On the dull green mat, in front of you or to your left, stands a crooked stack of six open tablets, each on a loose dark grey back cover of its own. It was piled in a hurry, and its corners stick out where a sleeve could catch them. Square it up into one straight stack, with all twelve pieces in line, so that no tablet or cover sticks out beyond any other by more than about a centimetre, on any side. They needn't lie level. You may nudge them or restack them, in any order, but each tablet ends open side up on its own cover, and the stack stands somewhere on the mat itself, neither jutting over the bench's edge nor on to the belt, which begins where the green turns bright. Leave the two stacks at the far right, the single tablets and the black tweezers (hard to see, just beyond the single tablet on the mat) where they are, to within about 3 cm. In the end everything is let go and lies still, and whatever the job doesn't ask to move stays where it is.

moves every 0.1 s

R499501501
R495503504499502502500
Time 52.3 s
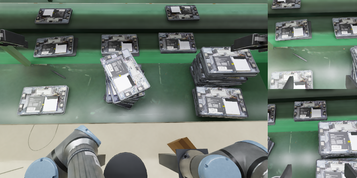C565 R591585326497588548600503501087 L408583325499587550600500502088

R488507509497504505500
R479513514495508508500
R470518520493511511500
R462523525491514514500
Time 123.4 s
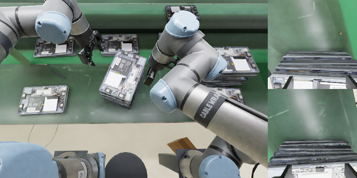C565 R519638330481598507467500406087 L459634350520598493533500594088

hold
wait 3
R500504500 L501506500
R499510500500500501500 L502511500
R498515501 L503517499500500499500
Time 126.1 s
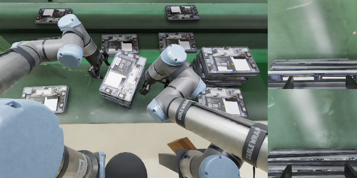C565 R515666331473596510467500406087 L464664349528596491534499594088

R498523501 L502524500500501498500
R497523501 L502524499
R497523501 L502524499
R496523501 L502524499
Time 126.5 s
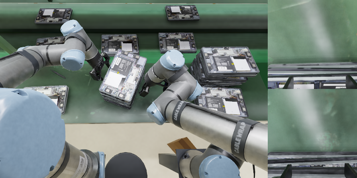C565 R515672331472595511467501406087 L464670349529595491535498594088

R495524501 L502525499
R496522501 L502522499
R492517503 L506518498
R488513504 L509514497
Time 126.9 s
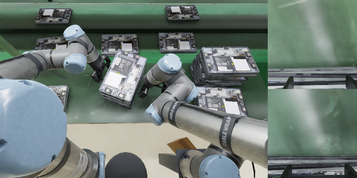C565 R514677331472595511467501406087 L465675348529595491535498594088

R488508504 L513509495
R490504504 L515506494
R492501503 L512503495
R495500503 L509502496
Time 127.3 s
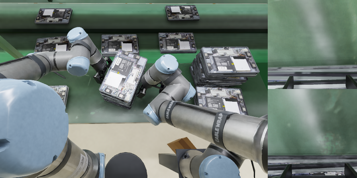C565 R512679332472595511467501406087 L468677347529595491535498594088

R501499500 L500501499
R507499498 L492500502
R510499497 L488500504
R510482493503500500500 L487484505502499499500
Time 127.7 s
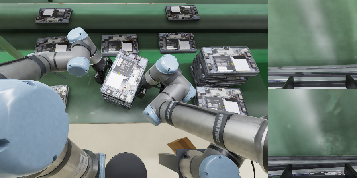C565 R512679332472595511467501406087 L468677347529595491535498594088

R507465490504500499500 L489467506504498498500
R502453489506500499500 L495455504505498498500
R498446488506500498500 L500447502506498498500
R492457492505500499500 L507458499505498498500
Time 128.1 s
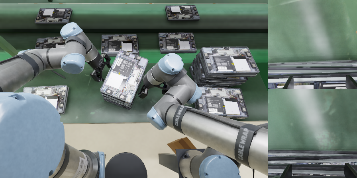C565 R514669329473595514467505406087 L466668348531595494534495594088

R487469497503500499500 L511470497503499499500
R484481503 L510482497
R484489506 L508490498
R487494506 L505495499
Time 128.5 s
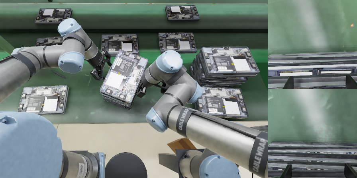C565 R511664329474595516467507406087 L468663347532595496533493594088

R491496505 L503497500
R500498501 L496498502
R507498498 L490499504
R511498496 L487499505
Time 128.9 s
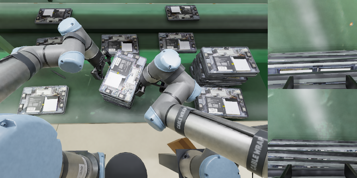C565 R510663330474595516467507406087 L468662347532595496533493594088

R517478497498498500500 L482480504499498502500
R521459500495496500500 L480461503496496503500
R521442510493489499500 L481446495495489505500
R519429521492483499500 L483436487493482505500
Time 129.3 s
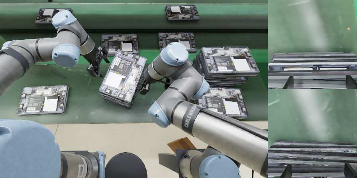C565 R514658329474596513469505405087 L465656348530595496531495595088

R515441525493480499500 L488448482495479504500
R511455526495479500500 L491462479496478503500
R508469526497479500500 L493477478498478502500
R505482520499483501500 L495488482499483501500
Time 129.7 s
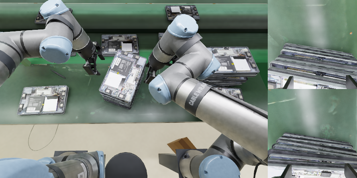C565 R518644336473596503487500401087 L462643343528596497513499599088

R503488520500483501500 L496495481499483501500
R502491521500482501500 L497497481499482500500
R501492522500481500500 L498498480500481500500
R500494518500484500500 L498499483500484500500
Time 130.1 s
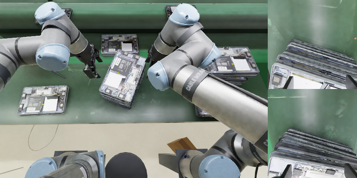C565 R518642340473596499502499400087 L462642339527596501498500600088

R499495519500484500500 L499500483500483500500
R499495520500483500500 L499500482500483500500
R499495522500481501500 L499501480500481500500
R499496518500484501500 L499501483500484500500
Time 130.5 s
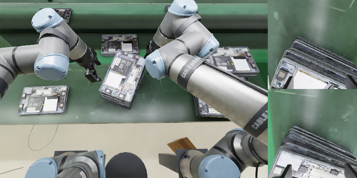C565 R518641345473596495516499401087 L462641334527596505484500599088

R498496519500484501500 L500501482500484500500
R497496519500483500500 L501502482500483500500
R497496521500482500500 L501502480500482500500
R497497519500485500500 L501502483500484500500
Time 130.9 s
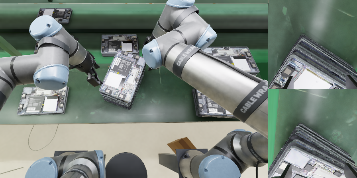C565 R518640349474596492528499404087 L463641331526596508472500596088

R496497520500484500500 L502502482500484500500
R496497521500484501500 L502502481500483500500
R495497522500482501500 L503502480500482500500
R496498520500484501500 L502502482500484500500
